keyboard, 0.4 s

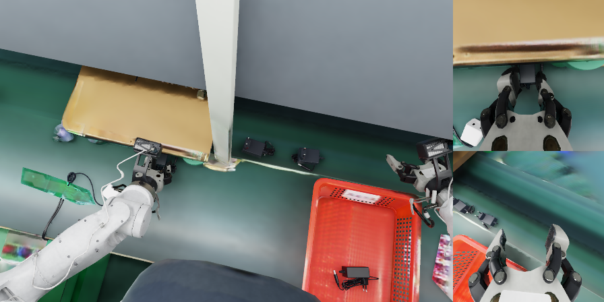R 444 828 219, -25 54 80, 95 0 30, 84. L -188 975 224, 17 71 68, 97 0 -25, 30. Camera 1004, 0 97 26, 100 0 0

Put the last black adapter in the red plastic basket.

L> a7 r5 s35 e2 x20
